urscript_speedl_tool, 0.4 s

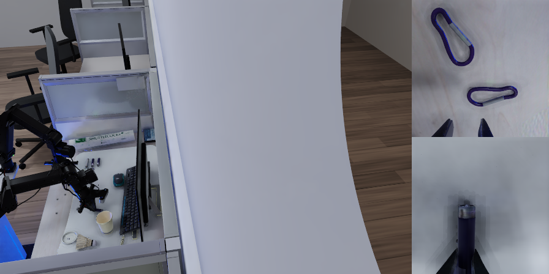R -533 1237 1071, 27 96 -3, -9 -1 -100, 12. L -767 1262 1343, -1 100 0, -100 -1 -1, 22. Camera 1305, 0 60 80, 100 0 0

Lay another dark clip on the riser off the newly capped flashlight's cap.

speedl(in_tool([0.002, -0.007, -0.074, 0.07, -0.02, -0.32]), a=5) # right
rq_move(255) # right
speedl(in_tool([0.002, -0.001, 0.065, 0.01, 0.00, -0.05]), a=5) # left
rq_move(223) # left
